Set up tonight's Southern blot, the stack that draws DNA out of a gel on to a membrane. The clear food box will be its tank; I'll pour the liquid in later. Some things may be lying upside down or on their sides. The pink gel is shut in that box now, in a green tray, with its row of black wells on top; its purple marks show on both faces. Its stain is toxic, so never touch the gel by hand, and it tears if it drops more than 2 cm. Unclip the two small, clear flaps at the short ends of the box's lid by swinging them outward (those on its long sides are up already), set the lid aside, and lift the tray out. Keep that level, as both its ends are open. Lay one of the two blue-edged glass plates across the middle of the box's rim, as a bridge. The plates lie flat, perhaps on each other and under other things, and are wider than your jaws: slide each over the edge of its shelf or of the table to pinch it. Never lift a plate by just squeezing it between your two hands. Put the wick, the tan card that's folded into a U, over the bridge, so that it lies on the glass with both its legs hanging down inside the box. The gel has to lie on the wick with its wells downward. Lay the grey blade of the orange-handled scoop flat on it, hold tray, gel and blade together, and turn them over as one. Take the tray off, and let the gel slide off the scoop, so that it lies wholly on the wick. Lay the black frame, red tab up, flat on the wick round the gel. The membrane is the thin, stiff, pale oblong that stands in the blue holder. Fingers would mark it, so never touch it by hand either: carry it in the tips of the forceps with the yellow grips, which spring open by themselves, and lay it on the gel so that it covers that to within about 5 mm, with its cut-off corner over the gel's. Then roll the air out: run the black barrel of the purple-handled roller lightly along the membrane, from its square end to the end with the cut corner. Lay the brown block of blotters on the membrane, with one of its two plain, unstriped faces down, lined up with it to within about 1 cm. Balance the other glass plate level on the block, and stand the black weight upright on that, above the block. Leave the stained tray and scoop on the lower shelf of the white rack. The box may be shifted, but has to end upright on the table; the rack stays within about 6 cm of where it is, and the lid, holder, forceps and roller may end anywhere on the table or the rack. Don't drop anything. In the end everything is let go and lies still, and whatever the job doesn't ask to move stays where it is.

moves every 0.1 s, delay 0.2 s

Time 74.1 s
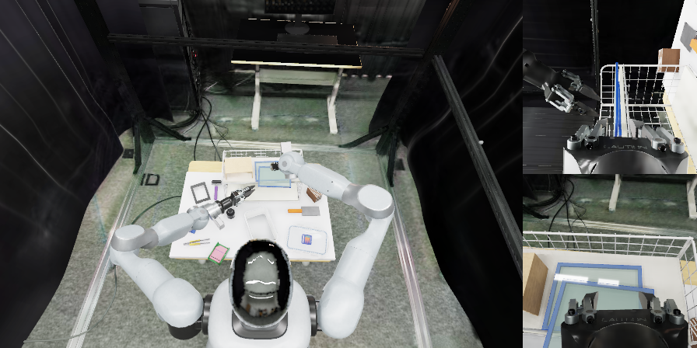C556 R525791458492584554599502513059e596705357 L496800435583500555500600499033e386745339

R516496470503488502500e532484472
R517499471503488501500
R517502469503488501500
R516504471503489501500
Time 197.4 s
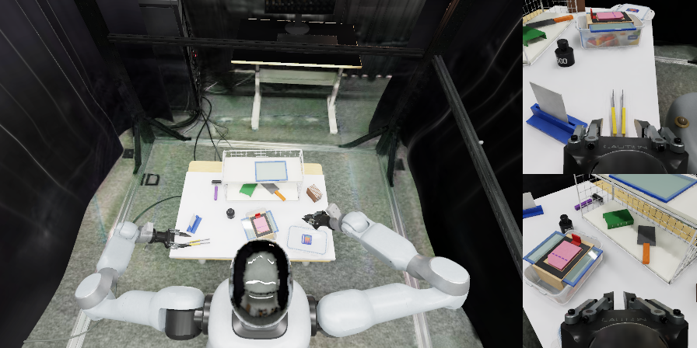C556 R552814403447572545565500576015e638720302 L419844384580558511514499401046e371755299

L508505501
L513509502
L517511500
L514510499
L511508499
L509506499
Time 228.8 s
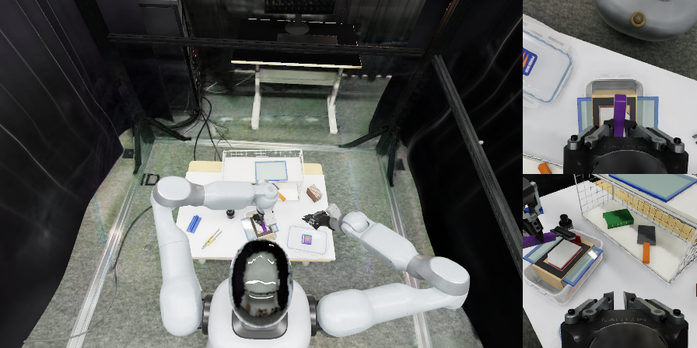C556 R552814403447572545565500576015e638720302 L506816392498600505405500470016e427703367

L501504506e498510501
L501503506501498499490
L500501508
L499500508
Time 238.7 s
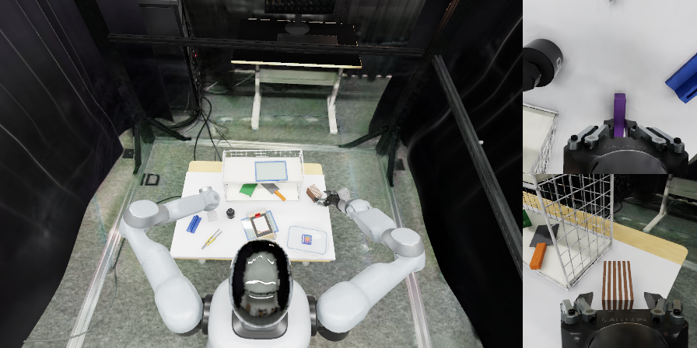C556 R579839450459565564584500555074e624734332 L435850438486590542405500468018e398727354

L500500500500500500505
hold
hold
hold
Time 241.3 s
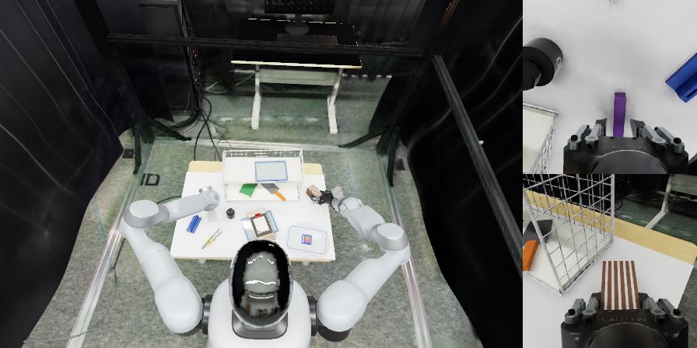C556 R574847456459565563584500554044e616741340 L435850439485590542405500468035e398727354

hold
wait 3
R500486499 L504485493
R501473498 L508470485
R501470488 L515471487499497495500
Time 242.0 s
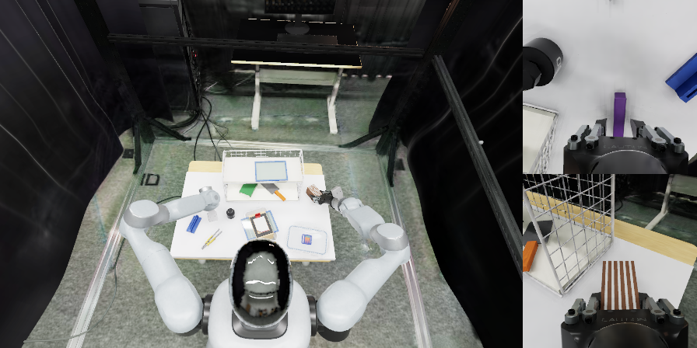C556 R574846456459565564584500554044e617740339 L435850438485590542405499468035e398726354

R499477474 L521481490497494490500
R497486471 L517486494498495491500
R494486471499499501490 L517486497498494491509
R493485469499500502490 L520487495496493488509
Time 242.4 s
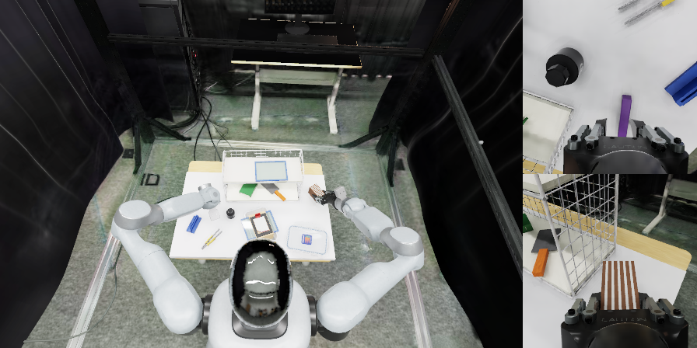C556 R575837450459565564584499554044e624733332 L440840433490592539407506463035e394722351

R495487471 L518487498497494490506e493505493
R486487474497500506490 L518486498497492489506e492506492
R478484475496500510490 L525486494495490486505
R484488485498500507490 L515488498498494491500
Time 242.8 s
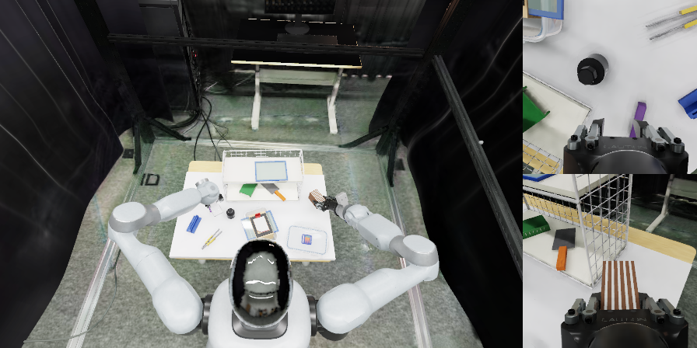C556 R573833440459565564585501553044e629729324 L446836432499594534412515455043e392722349

R480489489497500509490 L515489497498494491506
R472486489495501513490 L521487494496492487506
R479490491496501510490 L517488497497494490500
R478492490495501510490 L516489497497494490506
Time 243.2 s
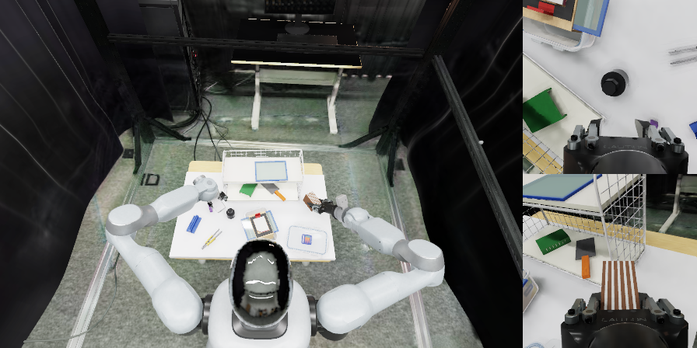C556 R564827432450561561584517552044e632728320 L455831429512595528422527443050e389723347

R473489488494502514490 L522488495496492487505
R477491490496501510490 L516489498498494491500
R478492490496501510490 L517489497497494491506
R473488489495501514490 L523487494496492487505e494511492
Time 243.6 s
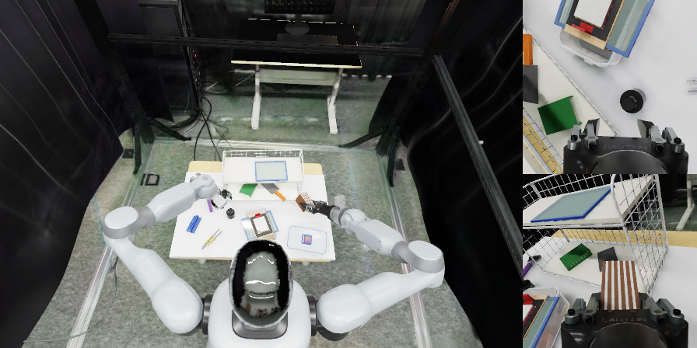C556 R554823429441556559580534549044e632729319 L463826427524594525433535434056e387724345

R478491490496500510490 L516490497498494490500e494510493
R477491491496501510490 L516491496497494490506
R470487489494502514490 L522487495496492487505
R475492489496500510490 L516490497497494490500
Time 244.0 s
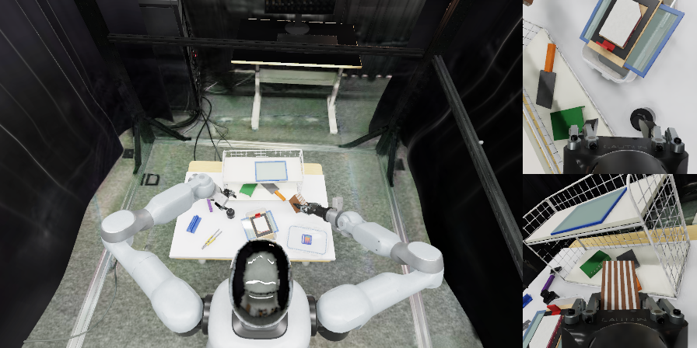C556 R545819426434549557575549545044e632730319 L470823425535591523445540427061e386727343

R476491490496500510490 L516491496497494490506
R472488489494501514490 L522489496496491487506
R476491490496500510490 L516492496497494491500
R477492490496501510490 L517492496497494491506
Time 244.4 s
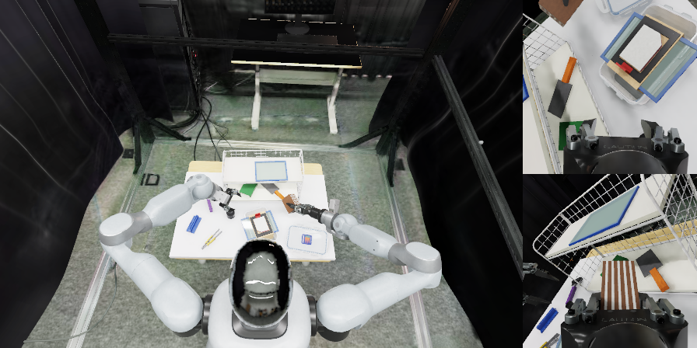C556 R535815422427541555566564540044e631732319 L477819423547585522460543419067e384729341

R472487490495502514490 L522489496496492487505e496515492
R475491489496500510490 L516493495497494490500e497514492
R489497494498499504490 L518493496497493489506
R498499500 L525489496496491486505
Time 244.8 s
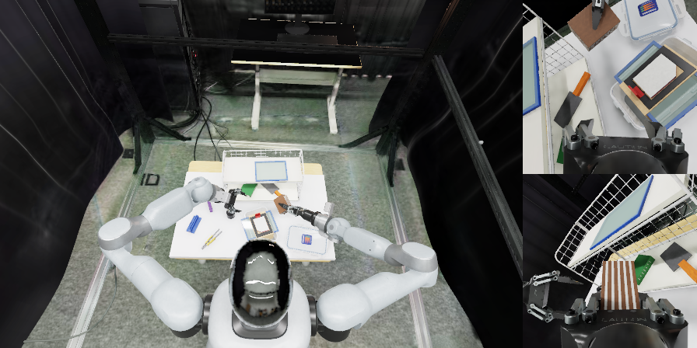C556 R525811419422531555555576535044e630735321 L485816420557579522475543413074e383733339

L527491493495491485508
L526490493496490484506
L526491493495490484509
L527492492495491484506
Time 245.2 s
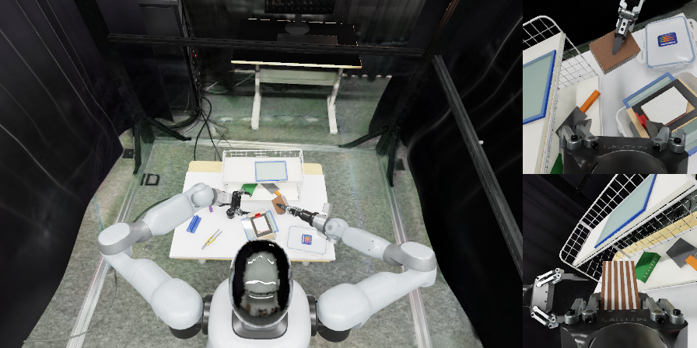C556 R524810418421530554554577535044e630736321 L495812418568568526495540408080e382739336

L528490494495490484508e501523490
L528492492495490484506e502525490
L526491493496491485509
L523491494497493488506
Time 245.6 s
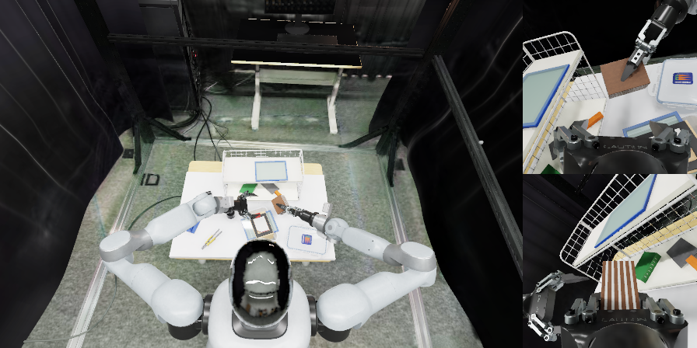C556 R523810418421530554553577535044e630736321 L505810416578554532517531406089e382746332

L519492495497495490500
L512494497498498494500
L508496498499497495505
L508494500499496494505
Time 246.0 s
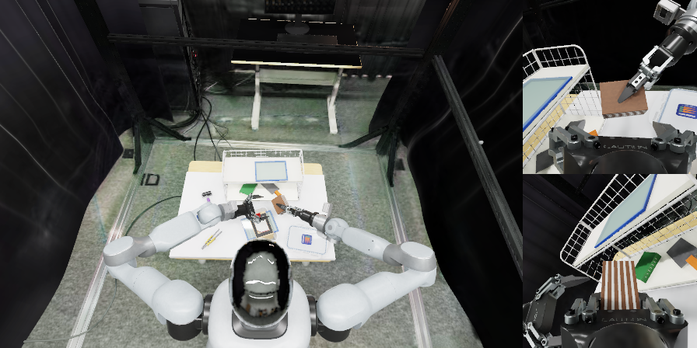C556 R523810418421530554553577535044e630736321 L513807413582544537530522407096e382752330

L510496496498498495500
L508495499499498496500
L508496499499498496500
L508497498499498496500
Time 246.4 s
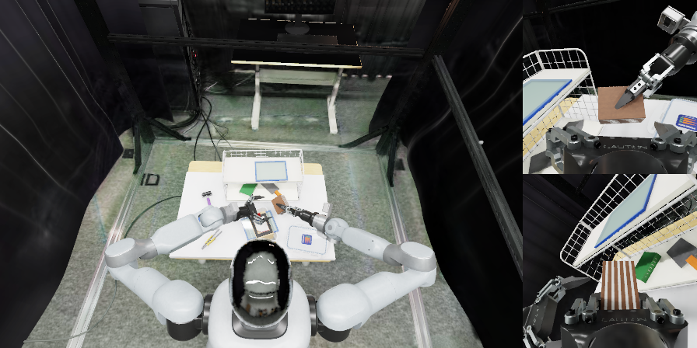C556 R523810418421530554553577535044e630736321 L515806413583540540535518408100e383754329

L507495499499498496500e502510496
L506496498499498496500e502509496
L504497499
L502497500
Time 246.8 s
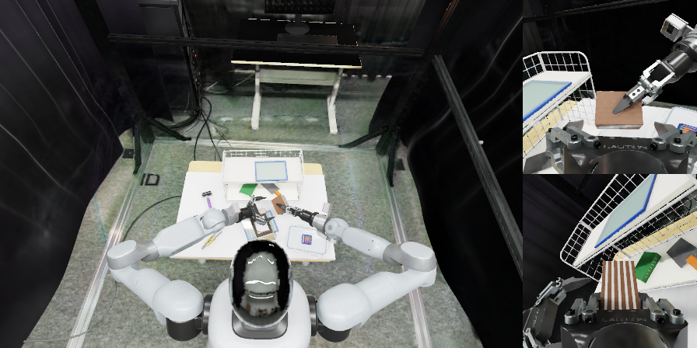C556 R523810418421530554553577535044e630736321 L518806412583536542539514409100e384757329

L501498500
L501498500
L501498500
L501498500
L501498500
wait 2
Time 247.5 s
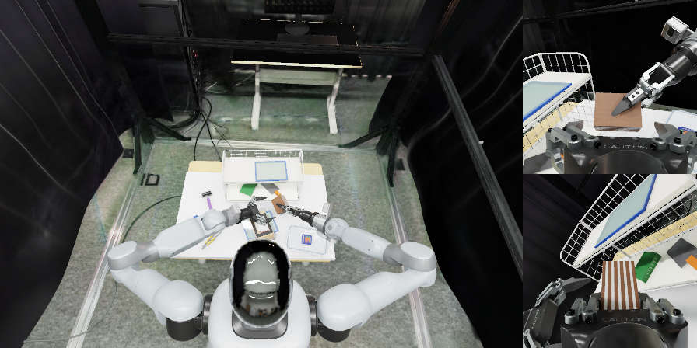C556 R523810418421530554553577535044e630736321 L518805412584535542540514409100e384758328

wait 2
L508503505
L515507509500500501500
L512507508
L507507508
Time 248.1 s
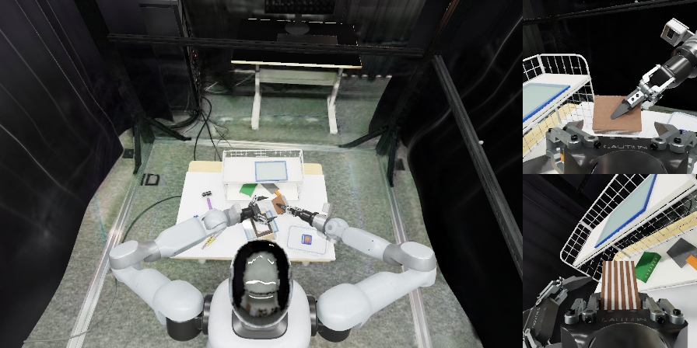C556 R523810418421530554553577535044e630736321 L521805412584535542540513409100e385759330

L506508507
L507507506
L503505505
L502505505
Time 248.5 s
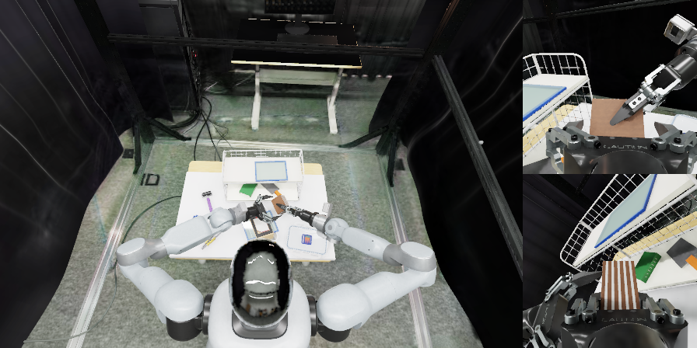C556 R523810418421530554553577535044e630736321 L526807415584535542540513409100e390761333

L502505505
L504505504
L503505504
L503505504
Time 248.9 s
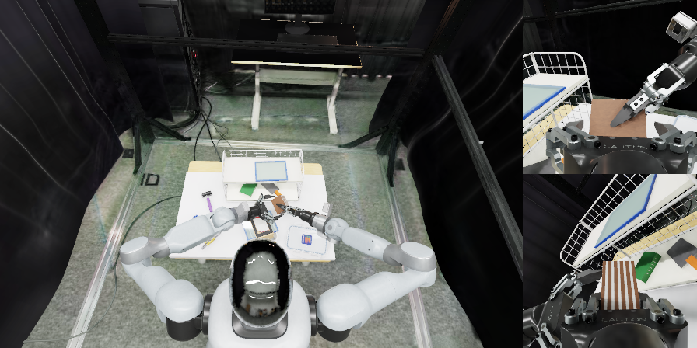C556 R523810418421530554553577535044e630736321 L528808416584535542540513409100e391762334

L502504504
L500503503500500502462
L498503502500500502462
L498502501500500501470
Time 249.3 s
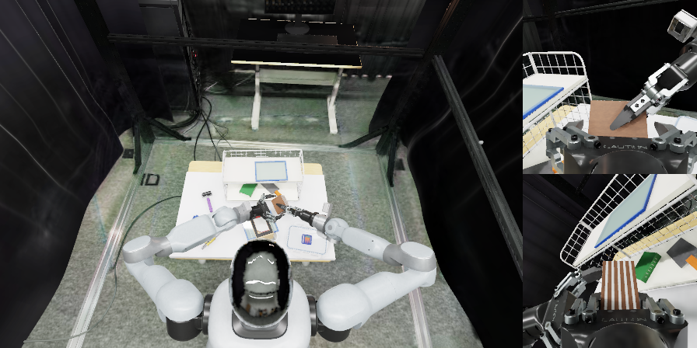C556 R523810418421530554553577535044e630736321 L530809417584535542540513409100e393763336

L499503500500500501487
L499503500500500501487
L499502500500500501487
L499502500
L499502500
L499502500
L499502500
L499502500
L499502500
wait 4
R500499500500500500520
R500499500500500500520
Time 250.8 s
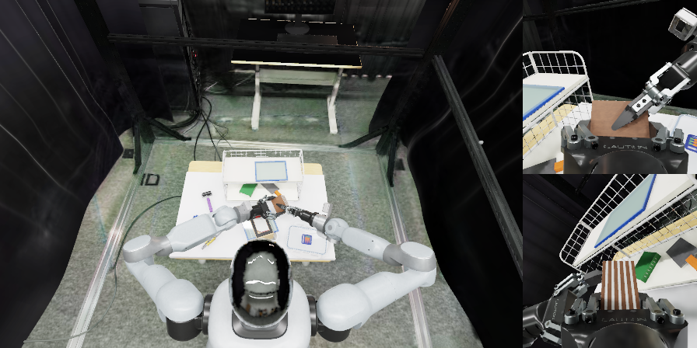C556 R524810418421530554553577534044e630736321 L529809417583536542539514409076e393763336

R500499500501500500516
R501500500501501500505 L502493501
L502494501
R501502499 L502495500
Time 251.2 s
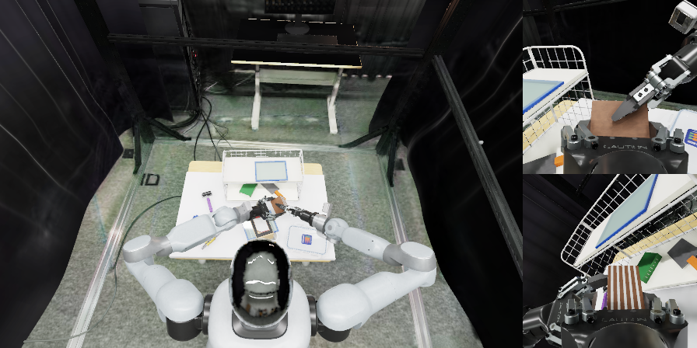C556 R523810418421529554553577535062e630736321 L529811417583538542539514409076e393763336

R501502500 L502497500
R510498494 L502498500
R517496490 L501498500
R518495489
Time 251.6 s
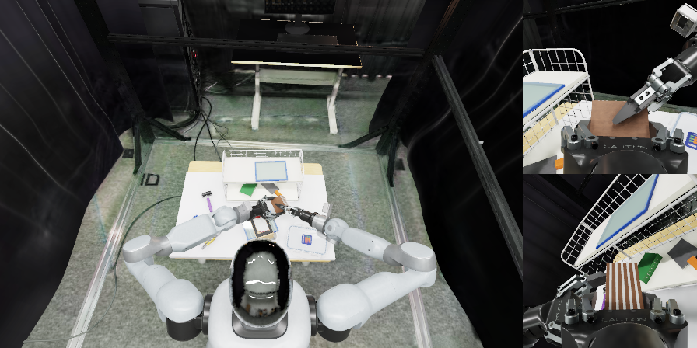C556 R524810418422530554553577535063e630735320 L529810417583537542540514409076e393763336

R507495494
R506495495
R506495494
R508496494
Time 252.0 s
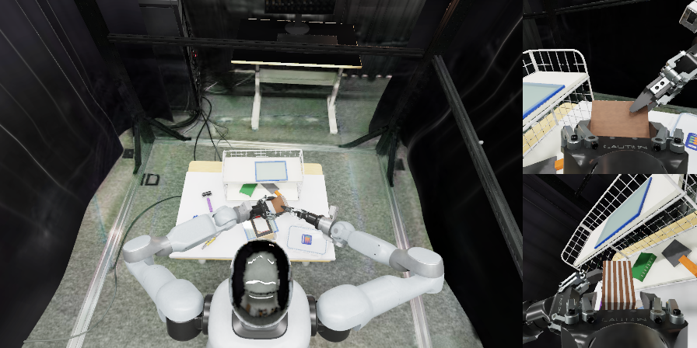C556 R529809415422530555554577534063e633733316 L529810417583537542540514409076e393763336

R505496495
R504496496
R504496497
R504497496
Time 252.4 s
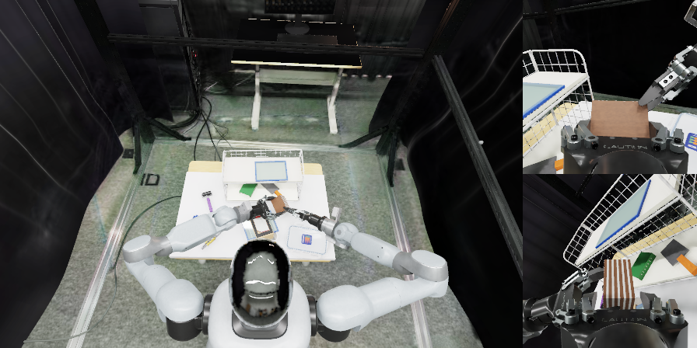C556 R532807413422530555554577534063e634732313 L529810417583537542540514409076e393763336

R504497496
R503497497
R501497498
R499498499
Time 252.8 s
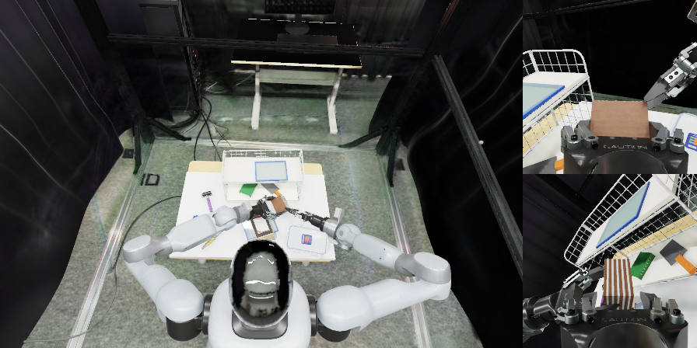C556 R534807411422530555554577534063e635731310 L529810417583537542540514409076e393763336

hold
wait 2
R501498501503497493500
R502497502506494486500
R504493505508493485500
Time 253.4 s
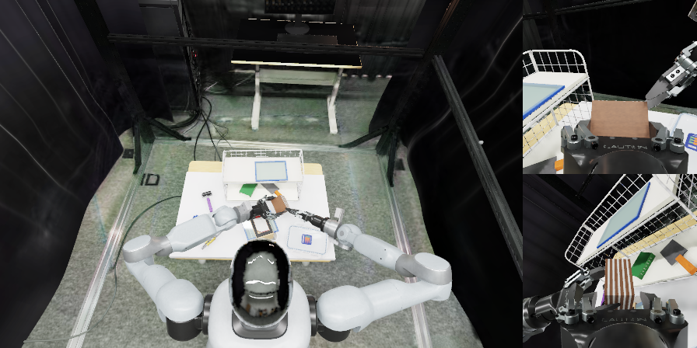C556 R534806410422531554555576535063e635730310 L529809417583537542540514409076e393763336

R503494504508493485500
R504495504508494484500
R503494504508493484500
R503494504508493485500
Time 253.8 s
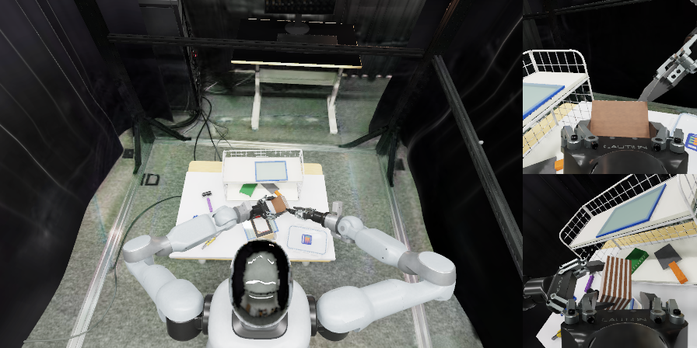C556 R536806411425544550566558548063e636727309 L529809417583537542540514409076e393763336

R503494505508494485500
R502494503508493485500
R502493503508493484500
R502494504508493484500
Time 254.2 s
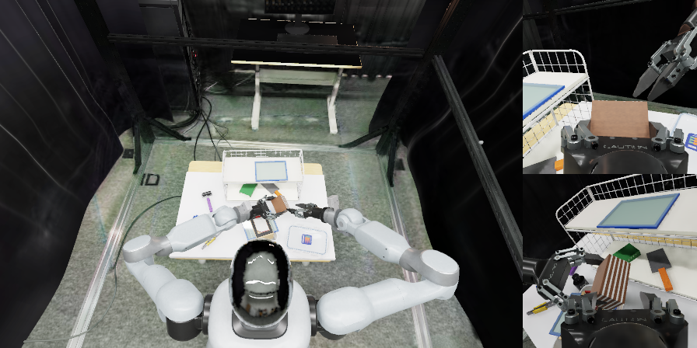C556 R538805412432556548572536560063e636724310 L529809417583537542540514409076e393763336

R500493503508493485500
R501494503508493485500
R501495503508493485500
R499496502505496491500
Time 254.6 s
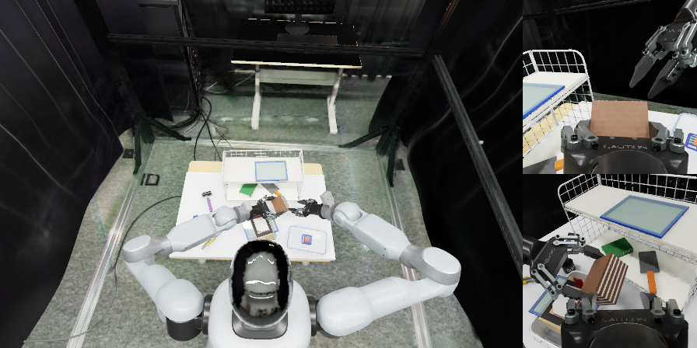C556 R539803413442566548571512570063e636721311 L529809417583537542540514409076e393763336

R498498500501498498500
L491499493495500506490
L482498487491501512490
L478494486491501514490
